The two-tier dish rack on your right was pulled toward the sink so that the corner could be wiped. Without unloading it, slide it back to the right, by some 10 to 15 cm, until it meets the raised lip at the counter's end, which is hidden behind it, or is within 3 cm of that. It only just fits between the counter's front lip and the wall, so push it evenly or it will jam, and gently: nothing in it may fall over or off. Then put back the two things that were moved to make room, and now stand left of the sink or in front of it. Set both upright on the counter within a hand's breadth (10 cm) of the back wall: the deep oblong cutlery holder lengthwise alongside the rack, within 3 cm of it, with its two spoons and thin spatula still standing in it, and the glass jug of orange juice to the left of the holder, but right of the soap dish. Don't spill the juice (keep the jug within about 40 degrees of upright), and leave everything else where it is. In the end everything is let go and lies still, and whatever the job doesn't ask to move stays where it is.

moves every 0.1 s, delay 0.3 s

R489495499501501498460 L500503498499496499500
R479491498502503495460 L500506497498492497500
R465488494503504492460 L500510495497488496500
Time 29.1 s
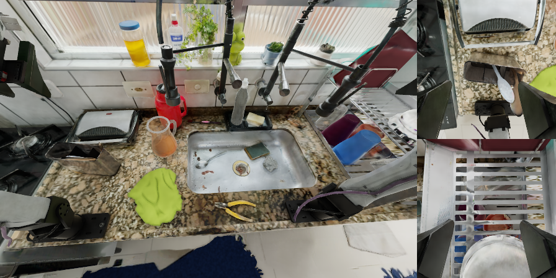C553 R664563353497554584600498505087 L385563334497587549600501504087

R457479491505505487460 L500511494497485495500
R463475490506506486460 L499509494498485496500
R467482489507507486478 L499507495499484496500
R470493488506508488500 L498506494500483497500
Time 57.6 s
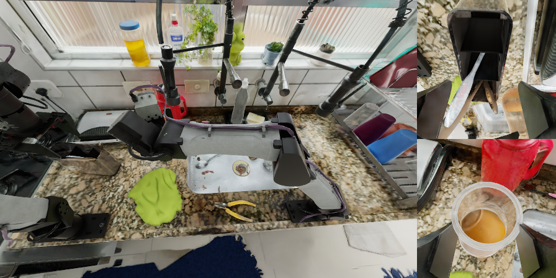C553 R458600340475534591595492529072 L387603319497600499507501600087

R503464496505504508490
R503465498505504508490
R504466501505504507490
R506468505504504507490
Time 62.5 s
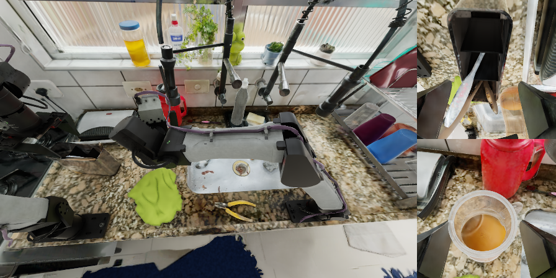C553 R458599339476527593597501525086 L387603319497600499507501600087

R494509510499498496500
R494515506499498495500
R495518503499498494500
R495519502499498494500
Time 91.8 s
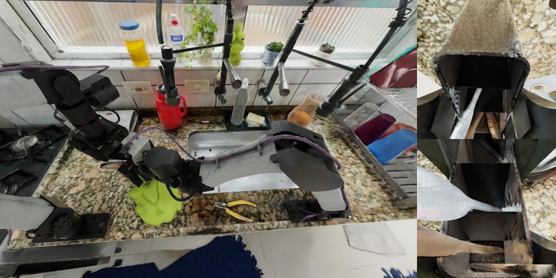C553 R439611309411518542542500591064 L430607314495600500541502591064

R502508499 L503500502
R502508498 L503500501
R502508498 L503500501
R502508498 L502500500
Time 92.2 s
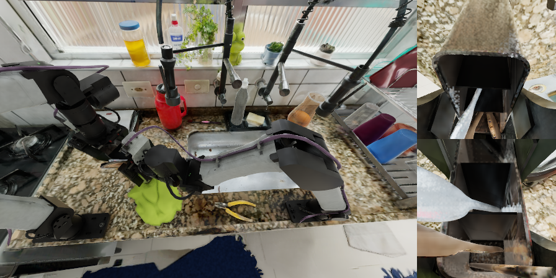C553 R439612310411518541542499591064 L430607315495600501540502592064

R502508498 L502500500
R502507498 L502500500
R501507498 L502500500
R501507498
R501507498
R501506498
R501506498
R501505498
R501505498
R501505498
R501505499
R501505499
R501505499
R501505499
R501504500
R501504500
R501504500
R501503500
R501503500
R501502500 L500500499499500500524
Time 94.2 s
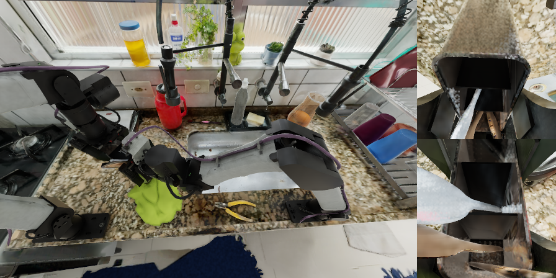C553 R439612310411519541541499591063 L430607315495600501541501591063

R501501500 L500500499499500500524
R501500500 L500500500499500500522
R499480504501502505490 L492501501500499505500
R498478504502503506490 L490494501501499507500
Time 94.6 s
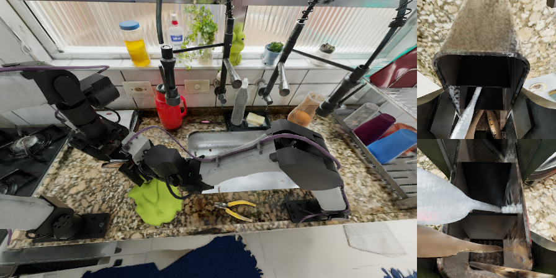C553 R440612310411519540541499591063 L430607315496600501541501591064

R498478505502503506490 L489488501501499507500
R498478505502503506490 L489486499500499507500
R499478506502503506490 L488488496499499507500
R498478505502503506490 L486492493497499508500
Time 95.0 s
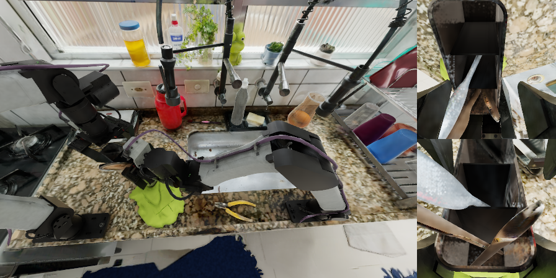C553 R440618309411525538539498592063 L433605316502600501542498591086

R499478505502503506490 L485494492496499508500
R499478505501503506490 L485494492497499508500
R499479505501502506490 L485495492497499508500
R498479504501502505490 L485495492497499508500
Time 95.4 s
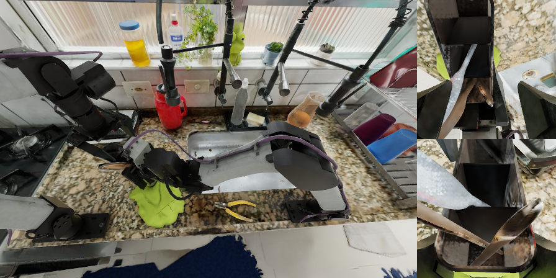C553 R440618309411525538539498592063 L434600317504600504542494591086

R498480503501502505490 L485495493497499508500
R498480502501502505490 L485498493497499508500
R498480503501502505490 L485501493497499508500
R498481504501502505490 L486503493497499508500
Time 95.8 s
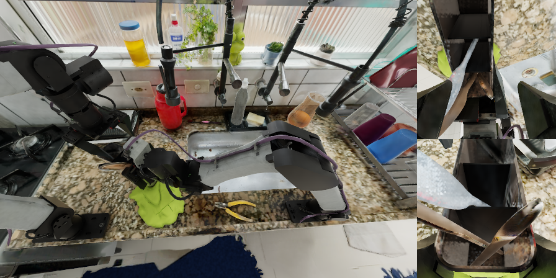C553 R440618309411525538539498592063 L434597317504600505542494591086

R498481504501502505490 L486503494497499508500
R498481503501501505490 L486503494497499508500
R498482502501501505490 L486503494497499508500
R497482501501500505490 L488503495498499507500
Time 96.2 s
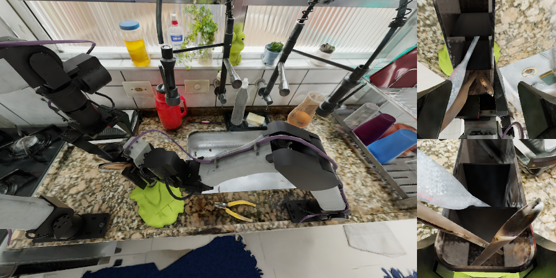C553 R440618309411525539540498592063 L434596317504600505542494591086

R496482500501500505490 L491502497499499505500
R496483500501500505490 L495502499499499503500
R496483500501499505490 L498501500
R496484500501499505490
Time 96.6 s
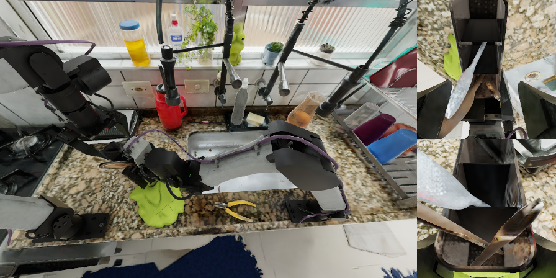C553 R441618309412526540541498591063 L431596315499600503542498591086

R496486500501499504490
R496488498500499504490
R496490499500499504490
R496492499500499503490
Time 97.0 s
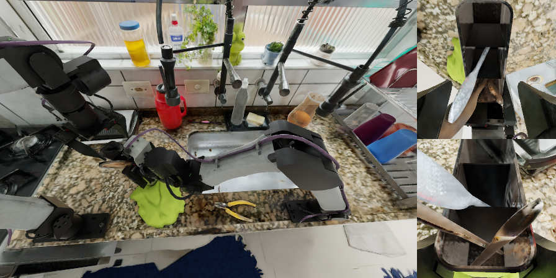C553 R441617309412525540541498591063 L430596315497600502542499591086

R496493499500499503490
R496493499500499503490
R496493499500499503490
R497494499
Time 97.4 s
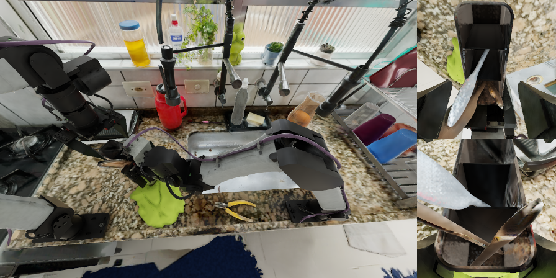C553 R441616309412524540541498591063 L430596315496600502542499591086

R497495499
R498496499
R498497499
R498498499
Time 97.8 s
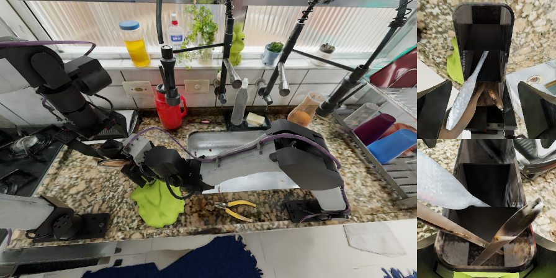C553 R441615309411523540541498591063 L430597315496600502542500591086

R498498499
R499498500
R499484500501500501490 L491489505508500496500
R499470500501500502490 L481478510515500493500
R507464502501501502490 L472471515520501491500
R516463505500503502490 L470467516522504490500
R522473505499503500490 L475472516520506491500
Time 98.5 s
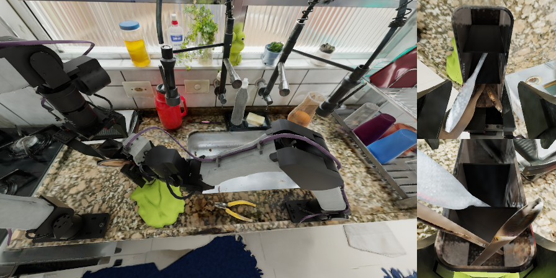C553 R440613309411522540541499591063 L429596316497600503539498592086

R534493507499504496490 L479478518518508492500
R544514510498504492490 L482480519518509493500
R551525515498505490490 L481480518519509494500
R552525519498506491490 L486481515518509495500
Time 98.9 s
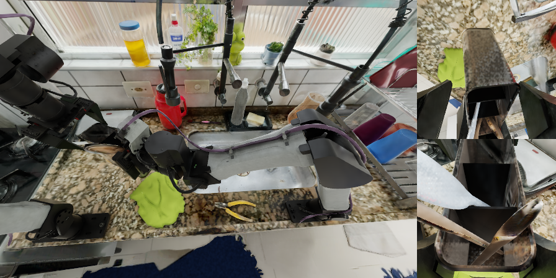C553 R442594309409512540540502591063 L417588320503598520533480592086

R552519519499505494490 L492483514517509495500
R550514515499504496490 L497485513515509496500
R537513510499503497490 L499487512513508497500
R535513509500502498490 L502489510512507498500
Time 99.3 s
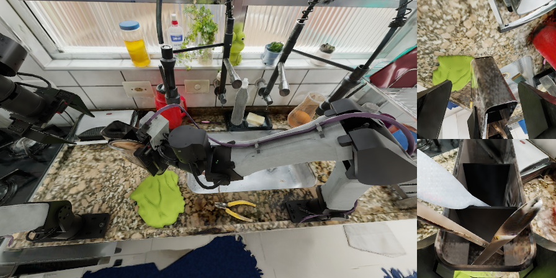C553 R457595312411517542543500590063 L409584323509595529532470590086

R538516508 L504490509511506499500
R546521510500500496490 L504491509510505499500
R537520510500501496490 L503491508509504500500
R536518509500500496490 L503492508509504500500
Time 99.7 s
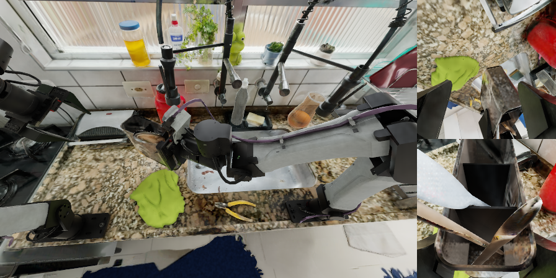C553 R469593315412516545546501589063 L407583324512594533534465587086

R537518507500500497490 L502493507508503500500
R545522507500499496490 L502496505505502500500
R535521507500500496490 L501500503
R534521508499500496490 L501502501
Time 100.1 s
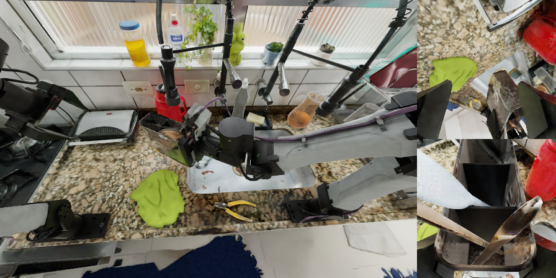C553 R481593319413516546547501588063 L408581325514592537536460585086

R535521507499499496490 L501503500
R539523506499499495490 L501503499
R543523508499500495490 L500503499
R543524507499499495490 L500503499
